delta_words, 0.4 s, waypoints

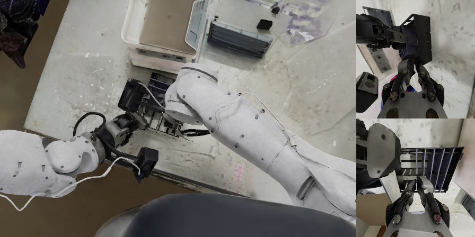R -19 1046 216, -20 98 6, 32 1 95, 4. L -90 1042 197, 60 62 51, -35 77 -53, 0. Camera 1099, 0 98 19, 100 0 0

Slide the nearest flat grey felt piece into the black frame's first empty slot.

R right 1 up 12 away 1 tipleft 1 open 13 L left 3 down 4 near 3 ccw 1 tipleft 1
